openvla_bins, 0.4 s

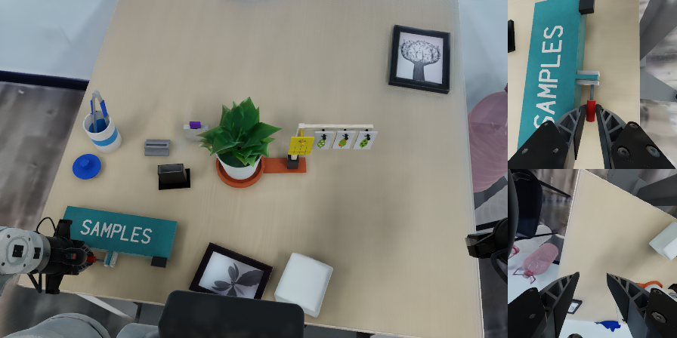R 409 120 799, -8 11 99, -98 19 -10, 43. L -369 198 979, 29 26 92, -9 96 -25, 14. Camera 988, 0 -43 -90

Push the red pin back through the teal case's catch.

128 128 128 128 128 128 136 134 129 128 128 128 128 40
